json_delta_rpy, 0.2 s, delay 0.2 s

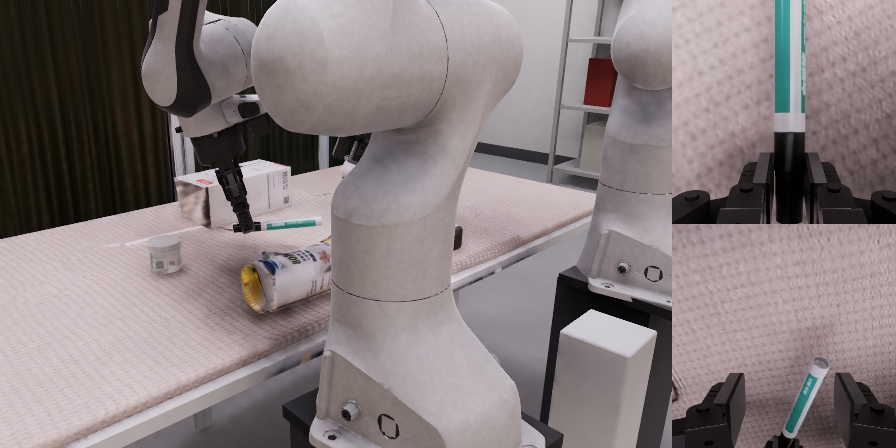R 408 -56 154, 7 40 -91, -98 17 0, 43. L 448 131 64, -11 -24 -96, -90 43 -1, 14. Camera -364 622 376, 72 -61 -32, -64 -76 0

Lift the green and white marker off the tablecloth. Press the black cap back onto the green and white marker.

{"right": {"position": {"x": 0.3, "y": 1.2, "z": -1.7}, "rotation": {"roll": -0.1, "pitch": 0.1, "yaw": 0.1}, "grip": 0.50}, "left": {"position": {"x": 6.3, "y": 3.1, "z": -1.9}, "rotation": {"roll": 0.1, "pitch": 0.0, "yaw": -8.0}, "grip": 0.00}}
